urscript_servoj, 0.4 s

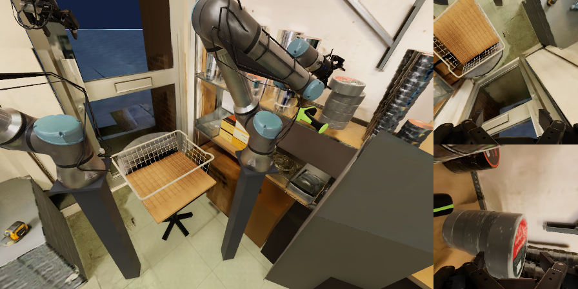R joints 7 -121 148 -183 -94 88, 169 -758 253, 5 -92 -39, 9 -39 92, 88. L joints 73 -126 113 -102 -81 -15, 372 426 320, 46 2 -89, 0 100 3, 88. Camera -567 1 482, 76 -21 -61, -20 -98 10
servoj([0.1247, -2.1116, 2.5783, -3.1976, -1.6325, 1.5295]) # right
rq_move(0) # right
servoj([1.2718, -2.2033, 1.9648, -1.7840, -1.4184, -0.2554]) # left
rq_move(0) # left

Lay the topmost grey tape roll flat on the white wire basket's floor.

servoj([0.1171, -2.0971, 2.6038, -3.2452, -1.6240, 1.5550]) # right
